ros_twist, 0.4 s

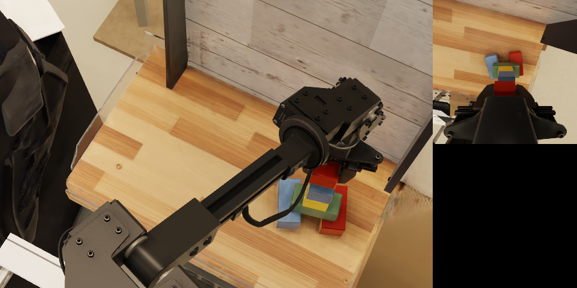R 291 -88 156, 0 0 -100, 21 -98 0, 30. Camera -15 -110 870, 35 19 -92, 47 -88 0

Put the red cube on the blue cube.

twist: {linear: {x: -0.008, y: 0.001, z: -0.010}, angular: {x: 0.00, y: 0.00, z: 0.00}}
gripper: {position: 0.018}
